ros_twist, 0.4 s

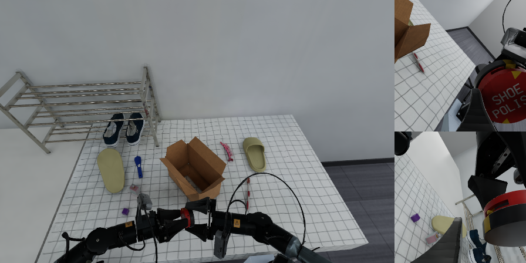R 131 3 303, 18 98 -6, 45 -3 89, 83. L 123 30 320, 29 -93 -22, -65 -36 67, 56. Camera -73 -9 926, 67 -3 -74, -4 -100 1

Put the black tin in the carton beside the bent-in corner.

right_twist: {linear: {x: 0.002, y: 0.001, z: -0.005}, angular: {x: 0.00, y: 0.00, z: 0.00}}
right_gripper: {position: 0.085}
left_twist: {linear: {x: 0.000, y: 0.000, z: 0.000}, angular: {x: 0.00, y: 0.00, z: 0.00}}
left_gripper: {position: 0.015}
